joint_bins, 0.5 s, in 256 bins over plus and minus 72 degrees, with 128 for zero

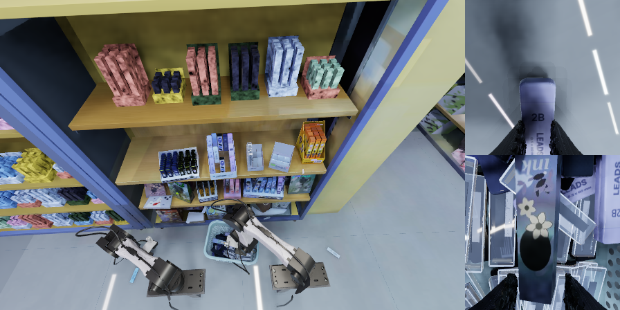R joints 45 186 71 43 0 -31, 218 -18 63, 22 20 -96, 95 -25 17, 35. L joints 59 195 112 -9 0 83, 179 533 19, -2 -4 -100, -40 -91 4, 19. Camera -103 1 1325, 63 -1 -78, -4 -100 -3

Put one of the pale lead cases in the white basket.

125 87 90 123 126 125 98 110 89 60 157 127 141 0
